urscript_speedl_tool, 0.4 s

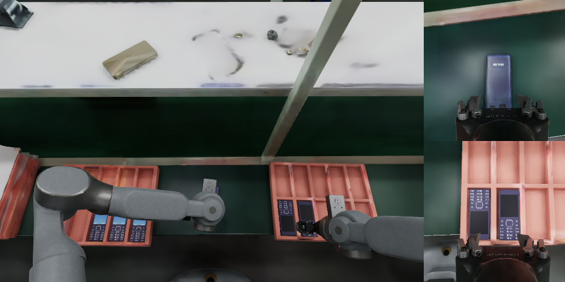R 338 915 146, 1 98 19, 100 0 -4, 71. L -4 989 234, 3 97 26, 99 0 -12, 70. Camera 1024, 0 88 47, 100 -1 0

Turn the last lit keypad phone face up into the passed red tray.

speedl(in_tool([0.000, 0.000, 0.000, 0.00, 0.00, 0.00]), a=5) # right
rq_move(78) # right
speedl(in_tool([0.005, 0.001, 0.019, 0.00, 0.00, 0.00]), a=5) # left
rq_move(78) # left
